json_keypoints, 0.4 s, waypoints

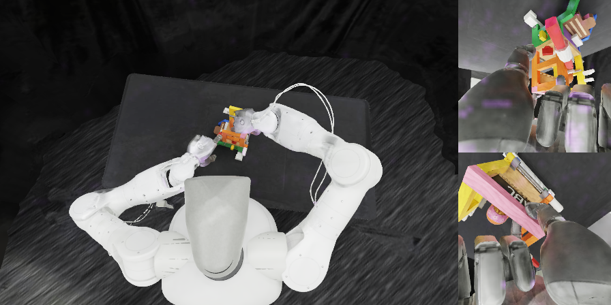R 474 -77 221, 32 -9 -94, -27 -96 0, 17, tips -42 -83 196, -41 -107 197, -24 -78 98, -3 -82 92, 18 -87 80. L 394 46 210, 34 -20 -92, 90 -19 38, 56, tips -51 61 200, -50 127 200, -25 75 101, -5 78 96, 15 80 86. Camera 42 -27 1288, 30 1 -96, 2 -100 -1
{"right": {"points": [435.0, -66.5, 333.8, 478.9, -59.6, 220.8, 468.8, -95.4, 220.7], "thumb": [-41.8, -82.5, 195.9], "index": [-41.2, -107.3, 196.6], "middle": [-23.6, -78.0, 98.2], "ring": [-2.6, -81.6, 91.9], "little": [17.5, -86.7, 80.2]}, "left": {"points": [352.4, 69.9, 320.2, 428.1, 38.5, 224.6, 359.3, 53.3, 195.6], "thumb": [-50.9, 61.1, 199.8], "index": [-50.1, 127.4, 200.1], "middle": [-25.4, 74.9, 100.6], "ring": [-5.2, 77.6, 96.0], "little": [15.2, 80.4, 85.8]}}

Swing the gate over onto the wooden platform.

{"right": {"points": [434.9, -66.8, 333.6, 476.4, -68.1, 220.6, 471.0, -87.3, 220.6], "thumb": [-41.8, -82.5, 196.0], "ring": [-2.7, -81.7, 91.8]}, "left": {"points": [366.6, 73.5, 304.7, 443.3, 41.6, 209.6, 371.8, 57.0, 179.5], "thumb": [-50.8, 61.3, 199.8], "index": [-49.9, 127.1, 200.0], "little": [15.2, 80.5, 85.7]}}
